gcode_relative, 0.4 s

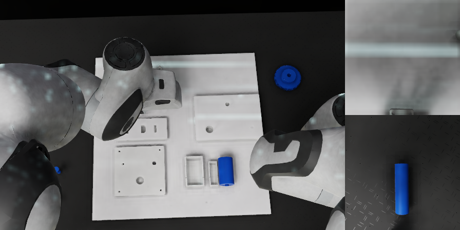R 363 -317 59, 0 0 -100, -3 -100 0, 51. L 501 37 24, 0 0 -100, 0 -100 0, 8. Camera 147 -23 1006, 32 -2 -95, -6 -100 0

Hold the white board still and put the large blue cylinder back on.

T1 G91 G1 X5.9 Y-0.1 Z-3.9 A0.0 B0.2 C0.4 S43.2
T2 G91 G1 X0.0 Y0.0 Z0.0 A0.0 B0.0 C0.0 S27.9
